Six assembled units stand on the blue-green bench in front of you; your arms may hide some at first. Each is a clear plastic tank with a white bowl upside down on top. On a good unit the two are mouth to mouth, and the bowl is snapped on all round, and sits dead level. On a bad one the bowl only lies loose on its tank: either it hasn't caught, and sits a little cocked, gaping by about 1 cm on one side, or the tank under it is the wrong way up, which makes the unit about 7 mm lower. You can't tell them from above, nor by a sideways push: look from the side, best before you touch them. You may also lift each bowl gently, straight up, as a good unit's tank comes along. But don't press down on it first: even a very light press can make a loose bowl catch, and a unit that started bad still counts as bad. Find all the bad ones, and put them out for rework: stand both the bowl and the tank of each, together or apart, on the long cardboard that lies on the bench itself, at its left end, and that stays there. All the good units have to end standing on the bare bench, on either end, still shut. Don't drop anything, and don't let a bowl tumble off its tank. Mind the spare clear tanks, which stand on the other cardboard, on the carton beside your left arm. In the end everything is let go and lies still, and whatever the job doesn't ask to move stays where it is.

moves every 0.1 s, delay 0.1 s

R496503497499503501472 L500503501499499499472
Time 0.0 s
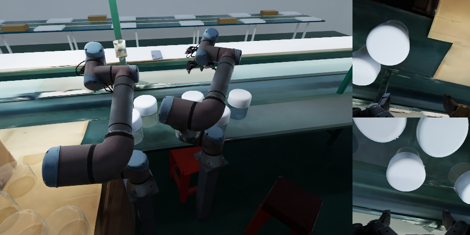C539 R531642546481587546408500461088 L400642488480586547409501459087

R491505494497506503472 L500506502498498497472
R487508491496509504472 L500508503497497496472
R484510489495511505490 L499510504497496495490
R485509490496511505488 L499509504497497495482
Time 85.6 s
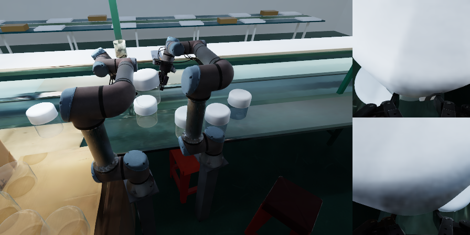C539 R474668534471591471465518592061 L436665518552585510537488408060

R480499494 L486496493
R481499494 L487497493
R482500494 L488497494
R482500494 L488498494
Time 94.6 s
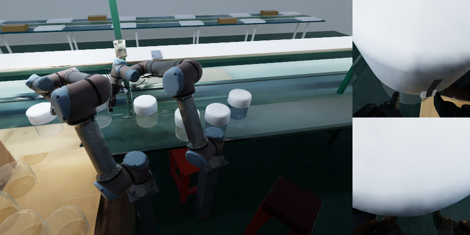C539 R393693510471591470461517591061 L356690492556582513539487409060

R476511495 L482510494
R475511495 L481511494500499499500
R475511495 L481511494
R475511495 L480511494
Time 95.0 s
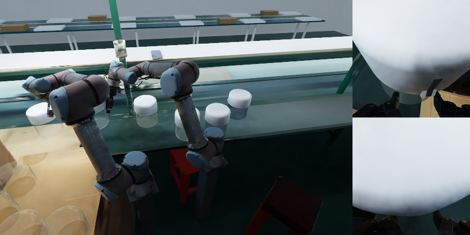C539 R388695509470591470461517590061 L351692491556581513539487409060

R480508496 L485508495
R480508496 L486508495
R480508496 L485508495
R478509496 L484509495500499499500
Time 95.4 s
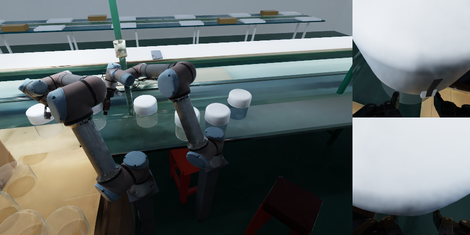C539 R383698508470591470461517590061 L347694489556581514540487409060

R476510496 L482510494
R475511496500499501500 L481510494
R475511496 L481510494
R475511496 L481510494500499498500
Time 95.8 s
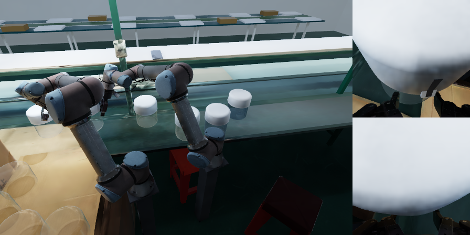C539 R378700507470591470460517590061 L342697488556581514541487410060

R475511495 L481511494
R480509496 L486508496
R480508497500499501500 L486508496
R479508498 L486508496500499499500
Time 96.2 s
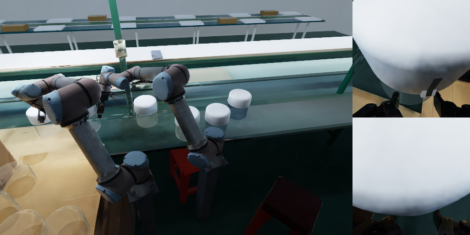C539 R373702506470590470460517590061 L337699487557581514541487410060

R478509498500498501500 L484509495
R476510498 L483510495501498499500
R475510497500497501500 L482510495
R475510497 L482510495501498498500
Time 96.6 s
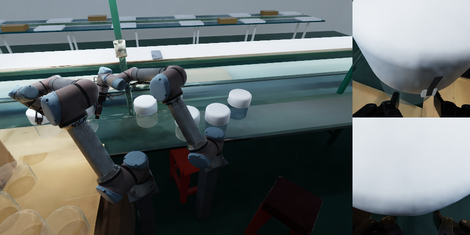C539 R369704506470590470459517590061 L333701486557581515542487410060

R475510497 L481510496
R475510497 L482510496500498498500
R475510498500497501500 L482509496
R475510498500497501500 L482509496500497499500
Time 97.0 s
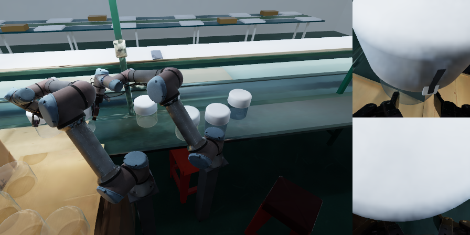C539 R363707505470590469457516589061 L328704485557580516544487411060

R475510498500497501500 L483509496500497499500
R475510498500496501500 L482510496500497499500
R474510499499497501500 L482510496500497499500
R474510499499496501500 L482510497500497499500
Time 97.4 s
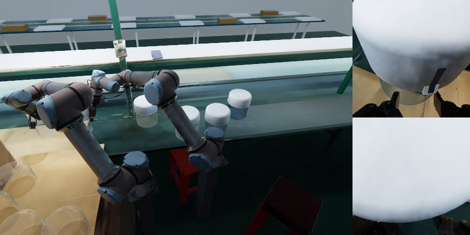C539 R358709505471590469455516588061 L323706484557580517546487412060

R474510499499497501500 L482509497500497498500
R474510499500496501500 L482509497500496498500
R480508498 L487507497500497498500
R480508498500497501500 L487507498501497499500
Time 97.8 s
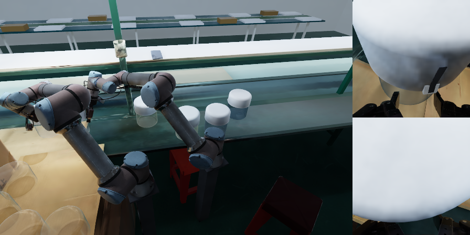C539 R353711506472590467453517587061 L318708483557580519548486413060

R479508499500497501500 L487508498501497499500
R478509499500497501500 L486508498501497499500
R476510500500496501500 L484509498501496499500
R475510499500496501500 L484509498500496499500
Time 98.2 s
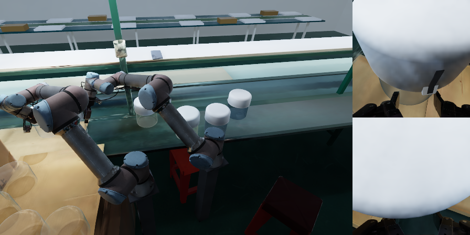C539 R348713506472590467451516586061 L314710483557580520550487414060

R475510499500496501500 L483510498500496499500
R475510499499496501500 L483510498500496499500
R475510499499496501500 L483510498500496498500
R479509498499497501500 L486508499500497498500
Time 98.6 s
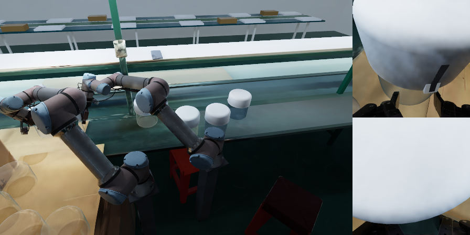C539 R343716506473590466448516584061 L310712482556580522553486416060

R481510498500497501500 L489509499501497498500
R484511498 L491510499
R486512498 L492511499
R487512498500498500500 L493511500500498499500
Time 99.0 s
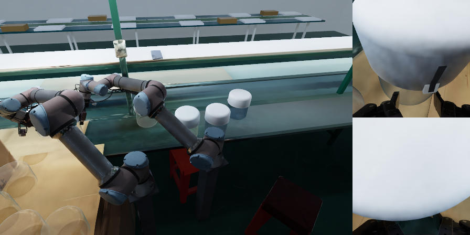C539 R339718506474590465446516583061 L306714481556579524555486417060

R488512498 L494511500
R488511498500498500500 L495510500
R489510498 L495509500
R490509498 L496508500
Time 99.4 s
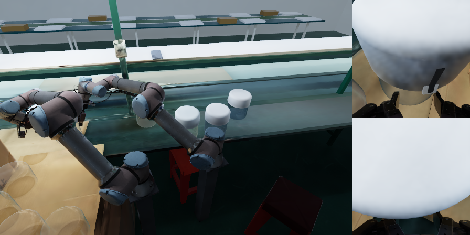C539 R337720507475590465445516582061 L304717481556579524556486418060

R491509498500498501500 L497508500501499499500
R491508498 L497507500
R492507498 L498507501
R493506498 L498506501
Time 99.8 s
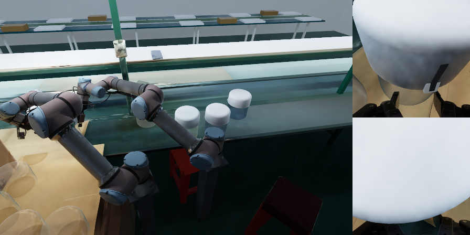C539 R335722507475590465445516582061 L303719481556579525556486418060

R493506497 L498505501500499499500
R494505497 L498504501
R494505497 L499504501
R494505497499499501500 L499504501
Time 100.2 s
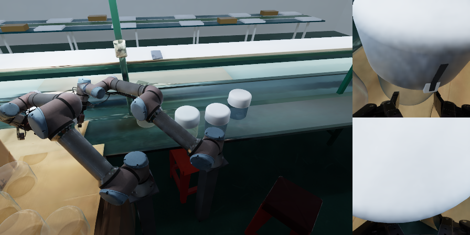C539 R334723507475590465444516581061 L302720481556579525557486419060

R494505497 L499504501
R494504497 L499504501
R494504497 L499504501
R495504497 L500503500501499500500
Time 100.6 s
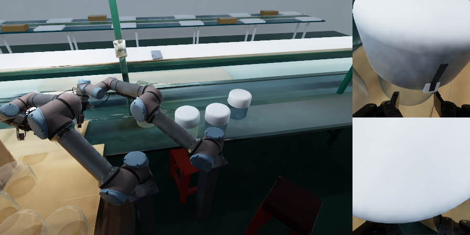C539 R333724507475590465444516581061 L301721481556579525557486419060

R495504497 L500503500
R495504497500499501500 L500503500
R495504498 L500503500
R495504498 L500503501
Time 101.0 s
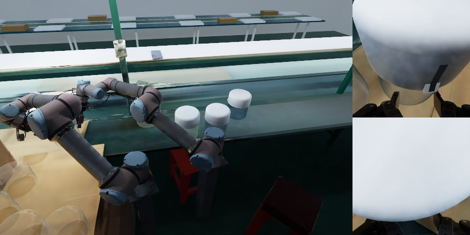C539 R332725507475590464444516581061 L301722481555579526557486419060

R495504498 L500502501
R496503498 L501502501
R496503498 L501502501
R497502497 L501501501
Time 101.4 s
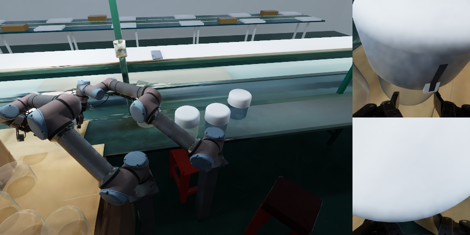C539 R332726507475590464443516581061 L300722481555579526558487419060

R497502497 L502501501
R497501497 L502500501
R497501497 L502500501
R498501497 L502500501
R498501497 L502500501
R499503498 L501502501
R500504498 L500504501
R502503502 L497503498
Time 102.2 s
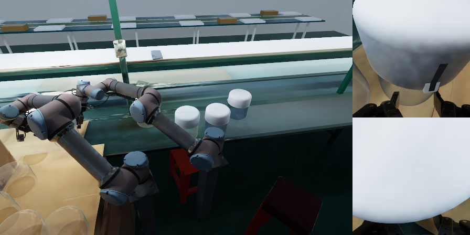C539 R332726507475590464443516581061 L300723481555579526558487419060

R504500505 L493501496
R508491509 L489492491
R512484513 L485484488
R528472501500499500510 L485468488500500500510
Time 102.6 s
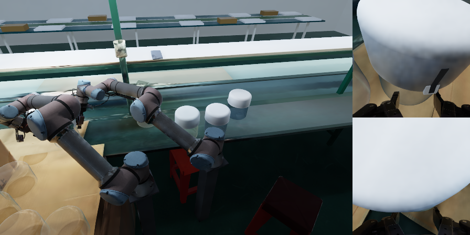C539 R333726507475590464443516581061 L299723480556579526557486419060

R543461487500499500510 L485456490500500500510
R554452475500499500520 L487438496500500500520
R560447467500500500520 L488424501500500500520
R562444462500500500519 L491414506500500500522
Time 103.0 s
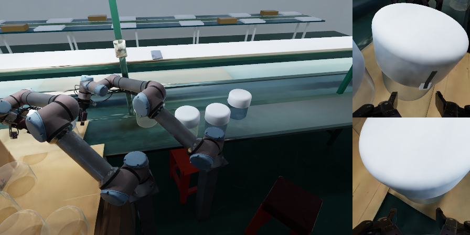C539 R341717505475590464442516580070 L296713478556579526557486419067

R548457470500500500517 L494431506500500500517
R548456469500500500508 L497428508500500500512
R533469477500500500507 L499449507500500500507
R523478485 L500464506
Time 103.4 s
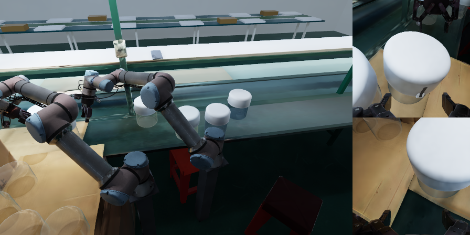C539 R354705497475590464442516580088 L294694479556579526557486419085

R513488491 L501479503
R507494496 L501490502
R503498498 L500496501
hold
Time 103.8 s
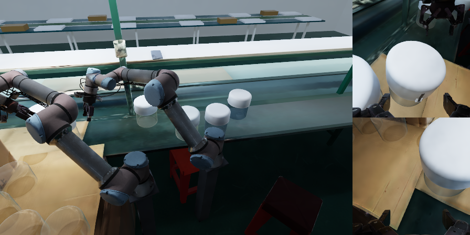C539 R358701494475590464442516580088 L294687480556579526557486419087

hold
hold
hold
hold
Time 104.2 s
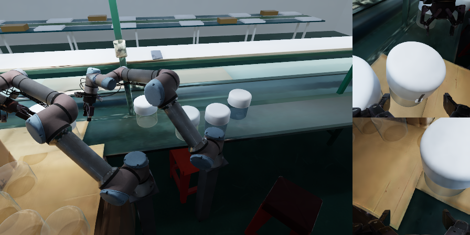C539 R358701494475590464442516580088 L294687481556579526557486419087

hold
hold
hold
hold
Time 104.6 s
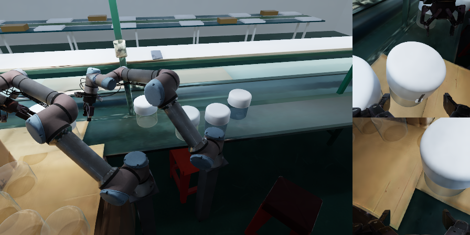C539 R358701494475590464442516580088 L294687481556579526558486419087

hold
hold
hold
hold
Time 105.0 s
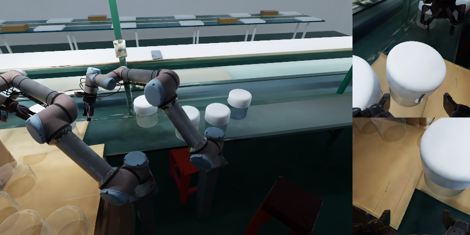C539 R358701494475590464442516580088 L294687481556579526557486419087

hold
hold
hold
hold
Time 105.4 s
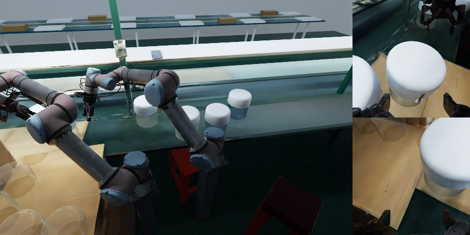C539 R358701494475590464442516580088 L294687481556579526557486419087

done
